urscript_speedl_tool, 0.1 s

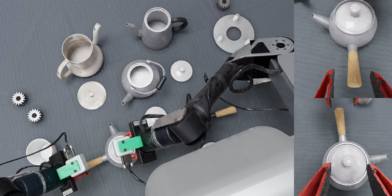R -58 797 10, -64 75 -17, -28 -1 96, 39. L -176 819 -36, 56 79 25, 42 -1 -91, 40. Camera 919, 0 98 18, 100 0 0

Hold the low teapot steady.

speedl(in_tool([0.000, 0.000, 0.000, 0.00, 0.00, 0.00]), a=5) # right
rq_move(153) # right
speedl(in_tool([0.000, 0.000, 0.000, 0.00, 0.00, 0.00]), a=5) # left
rq_move(151) # left
